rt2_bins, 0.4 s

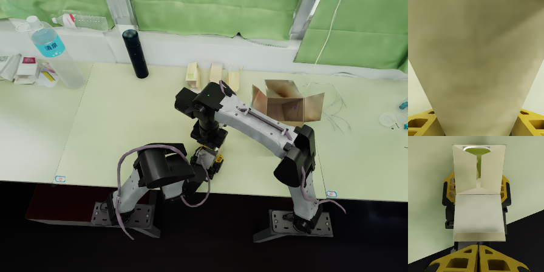R 211 19 166, -3 -3 -100, -46 -89 4, 0. L 242 2 24, 85 -46 -24, -48 -88 -1, 51. Camera -124 31 880, 46 1 -89, 4 -100 1

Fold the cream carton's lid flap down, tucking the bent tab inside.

0 128 127 128 128 128 128 253 128 128 128 128 128 128 124
